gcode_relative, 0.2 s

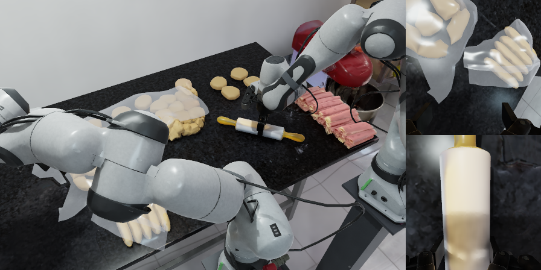R 453 -102 35, 2 0 -100, 66 -75 1, 59. L 463 701 229, -20 -30 -93, -78 -54 33, 88. Camera -327 629 1057, 61 -34 -72, -49 -87 0

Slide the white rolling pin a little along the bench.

T1 G91 G1 X0.0 Y0.0 Z0.0 A0.0 B0.0 C0.0 S25.4
T2 G91 G1 X0.0 Y0.0 Z0.0 A0.0 B0.0 C0.0 S88.4
